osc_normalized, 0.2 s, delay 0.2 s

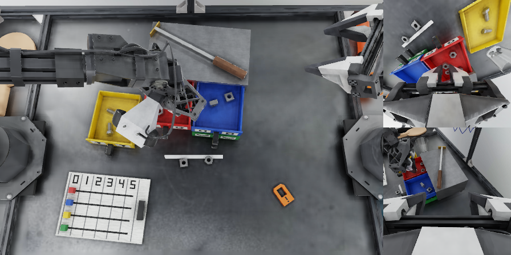R 141 -220 265, 40 68 -62, 87 -50 1, 76. L 111 46 93, 14 -5 -99, 52 85 4, 18. Camera -127 -1 688, 29 1 -96, 0 -100 -1

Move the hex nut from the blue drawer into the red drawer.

[0.000, 0.000, 0.000, 0.000, 0.000, 0.000, -0.88, 0.000, 0.000, 0.000, 0.000, 0.000, 0.000, 1.00]
